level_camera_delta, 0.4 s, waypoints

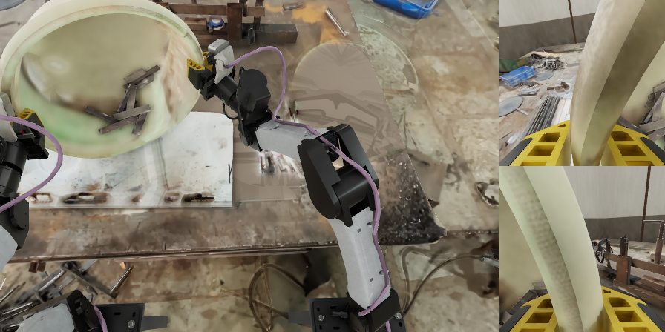R -100 473 540, -75 -20 63, 64 1 77, 22. L -413 453 343, -22 12 97, 97 11 20, 21. Camera 701, 6 88 48, 100 -7 0

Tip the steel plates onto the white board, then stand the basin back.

R507491488518501509478 L506489486519497510479
